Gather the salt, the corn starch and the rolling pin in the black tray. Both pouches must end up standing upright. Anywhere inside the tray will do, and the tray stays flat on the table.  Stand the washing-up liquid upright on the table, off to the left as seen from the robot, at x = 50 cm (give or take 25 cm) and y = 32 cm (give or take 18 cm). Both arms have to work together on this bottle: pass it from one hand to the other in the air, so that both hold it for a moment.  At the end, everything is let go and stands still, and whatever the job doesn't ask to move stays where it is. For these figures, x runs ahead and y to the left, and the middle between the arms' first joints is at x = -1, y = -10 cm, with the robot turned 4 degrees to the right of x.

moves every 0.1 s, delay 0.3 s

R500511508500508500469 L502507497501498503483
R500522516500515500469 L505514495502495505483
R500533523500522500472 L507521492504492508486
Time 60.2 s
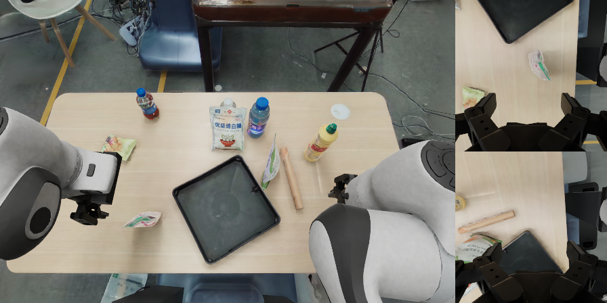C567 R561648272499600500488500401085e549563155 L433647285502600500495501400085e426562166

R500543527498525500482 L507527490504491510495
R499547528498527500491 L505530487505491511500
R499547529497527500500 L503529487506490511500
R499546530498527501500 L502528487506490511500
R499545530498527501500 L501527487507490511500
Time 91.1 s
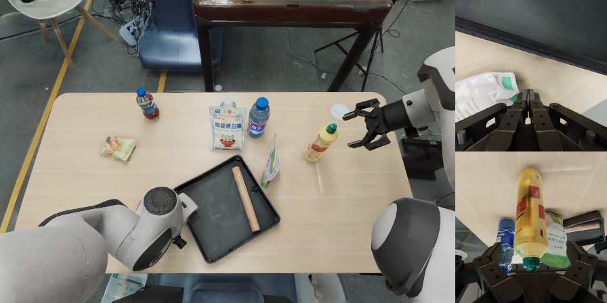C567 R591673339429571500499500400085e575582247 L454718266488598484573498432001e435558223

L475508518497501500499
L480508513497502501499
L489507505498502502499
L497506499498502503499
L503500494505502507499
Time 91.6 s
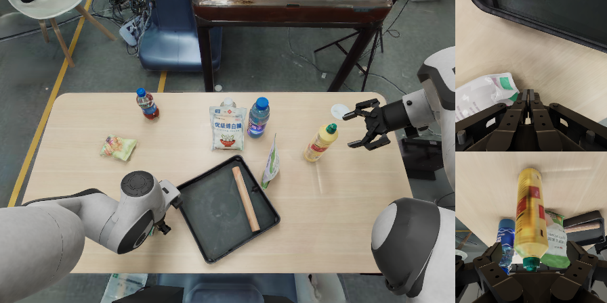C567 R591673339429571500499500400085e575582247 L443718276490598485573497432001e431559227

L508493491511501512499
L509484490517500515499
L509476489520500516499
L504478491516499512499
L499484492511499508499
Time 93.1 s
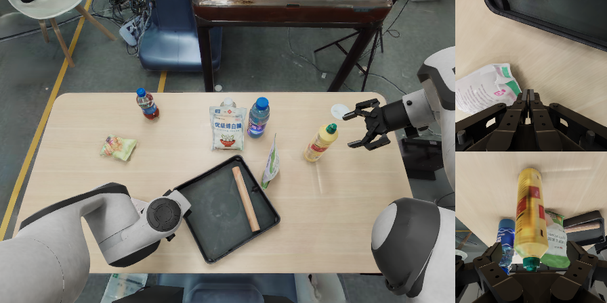C567 R591673339429571500499500400085e575582247 L444712274470595504570525433001e434556216

hold
hold
L498500503506500505540
L497500505512500510540
L497500507517499513540
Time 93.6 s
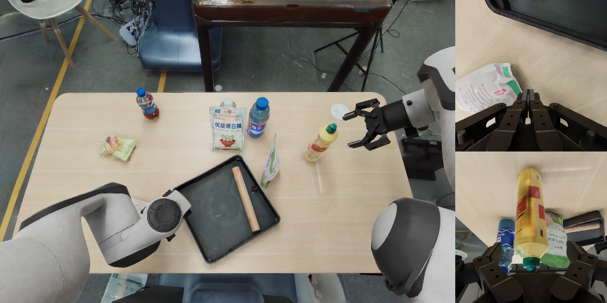C567 R591673339429571500499500400085e575582247 L444712274470595504570525434001e434556216

L500500508519498514534
L503501510519498514525
L505502511519498515517
L507505512519498514509
L508508511518498514500
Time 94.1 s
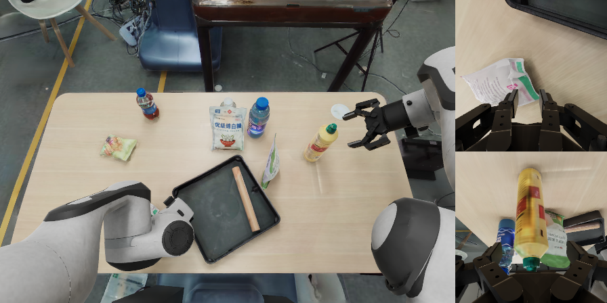C567 R591673339429571500499500400085e575582247 L440710276455587520565547440033e436556216

L509512509517498514500
L509516507517498514500
L510520504515498513500
L511524501514497512500
L511527499508497507500
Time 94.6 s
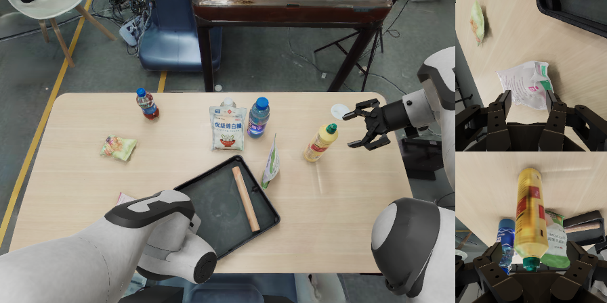C567 R591673339429571500499500400085e575582247 L438707280437566541551575458046e440559222

L511529498503498503500
L508528498
L505522498498498500500
L504517498497498500500
L504514498497498500500
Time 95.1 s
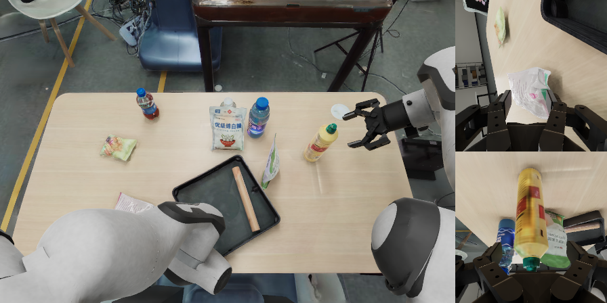C567 R591673339429571500499500400085e575582247 L439710281429549551541587473046e446566237

L504513498497499500500
L504512497497499500500
L503512497497499500500
L503511497497499500500
L502509498
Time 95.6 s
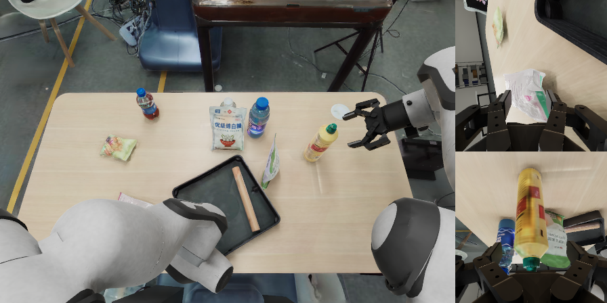C567 R591673339429571500499500400085e575582247 L439712281429549550541587473046e447568241

L501505499
L500502500
hold
L499498500
L498498500
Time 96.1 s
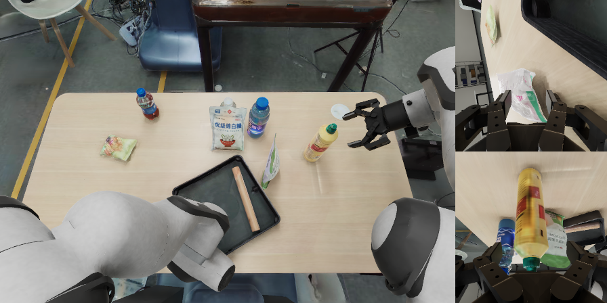C567 R591673339429571500499500400085e575582247 L441715280429550549541586471046e448570244

L498498500
L499498500
L500498500
L500498500
L500498500
L500498500
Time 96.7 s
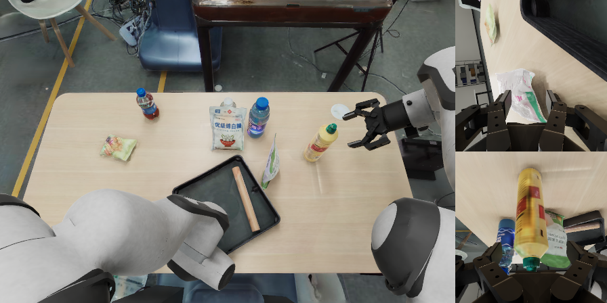C567 R591673339429571500499500400085e575582247 L440716280428550548541586471046e447570245

L496498503
L491499506
L491499506
L489499507
L489499506
L489500506
L490500505
L490500504
L490500504
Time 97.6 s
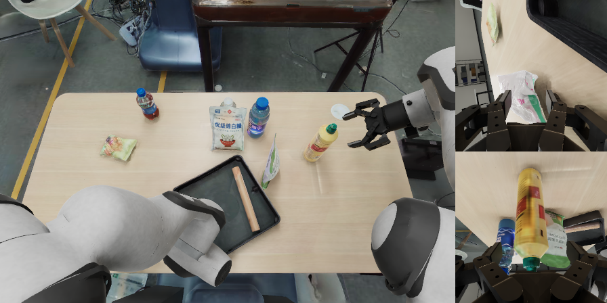C567 R591673339429571500499500400085e575582247 L438716283428550548541587472046e446570245

L491500503
L493500501
L495500500
L497500499
L498500499
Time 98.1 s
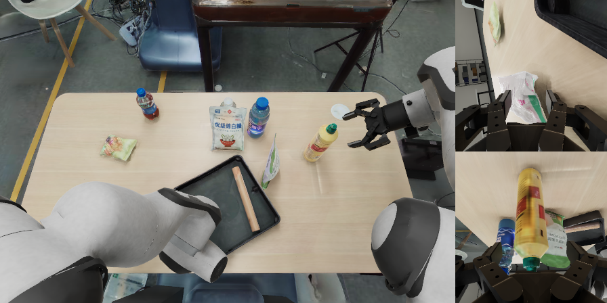C567 R591673339429571500499500400085e575582247 L435716285428549548541587473046e445570246

L498500499
L498500499
L498499499
L499499499
hold
hold
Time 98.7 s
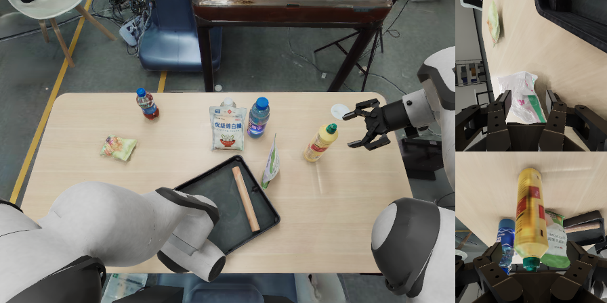C567 R591673339429571500499500400085e575582247 L434716285428550548542587472046e444570246

hold
hold
hold
L507489495500498500500
L514478490500495500500
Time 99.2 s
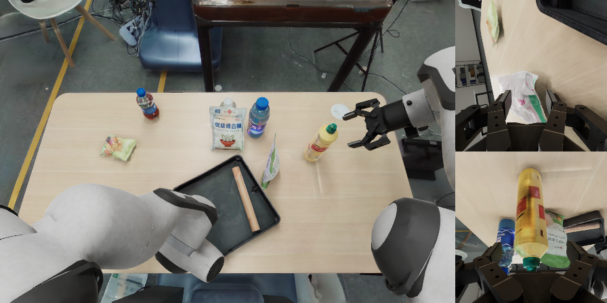C567 R591673339429571500499500400085e575582247 L434716285429551548542586471046e444569244

L514471489500487500500
L514467490501481500500
L510467496501476500500
L507470499501474501500
L501475505500472501500
L498481509499471501500
L493490513498470501500
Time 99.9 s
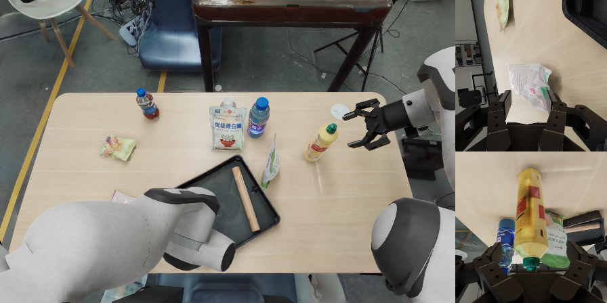C567 R591673339429571500499500400085e575582247 L436706282421551534547586480046e444565237

L490497516498469501500
L489503517497469501500
L491509516496469501500
L493512515495468501500
L495513515495468501500
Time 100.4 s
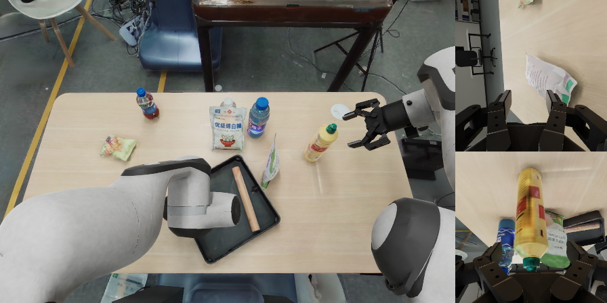C567 R591673339429571500499500400085e575582247 L434698288415551508551586499046e442564237

L496515515495468501500
L497518515495468501500
L500524511495468501500
L502530507495468501500
L506535501496468501500
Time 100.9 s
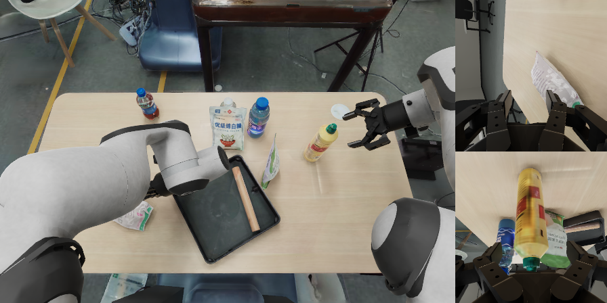C567 R591673339429571500499500400085e575582247 L428697295418552478549585517046e439570247

L509536497496469501500
L510530495496476502500
L511527495496480502500
L512523494496484502500
L512521493496485502500
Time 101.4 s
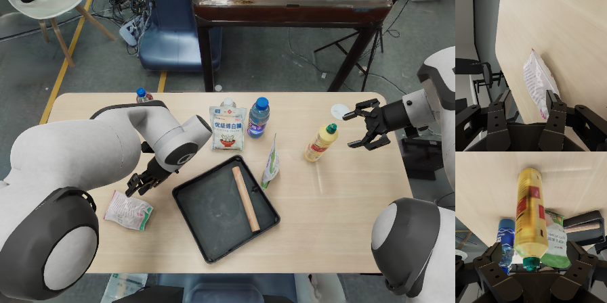C567 R591673339429571500499500400085e575582247 L425704299431553451543585532046e435579259

L511519493496486502500
L510518493497489502500e504522516
L510518493497491502500e505521515
L510518493497494502500
L511517493497495502500
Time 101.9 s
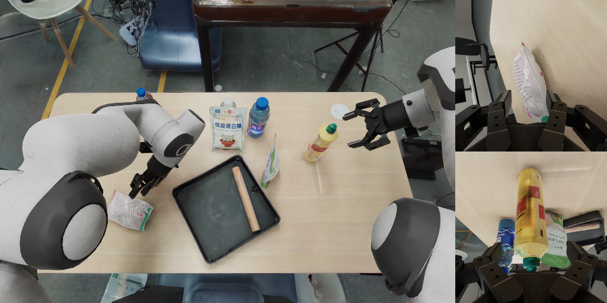C567 R591673339429571500499500400085e575582247 L426710299439553442538585537046e434585264

L512515494497496502500
L512513494497496502500
L511512494498496502500
L511510494498495502500
L510510494498495502500
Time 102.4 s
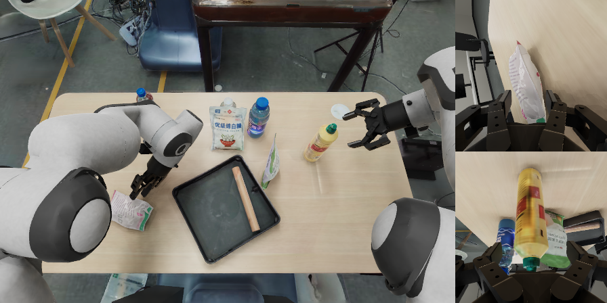C567 R591673339429571500499500400085e575582247 L425712299440552440537585537046e434588266

L508509495497496502500
L505506496497498501500
L503502498
hold
L500497500
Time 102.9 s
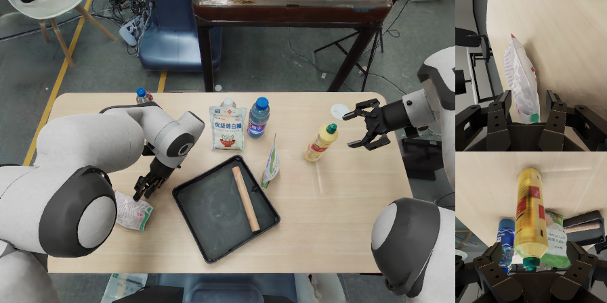C567 R591673339429571500499500400085e575582247 L428715297441551437535586537046e435590267

L499496500
L499497500
L499498499
L499498499
L499498499
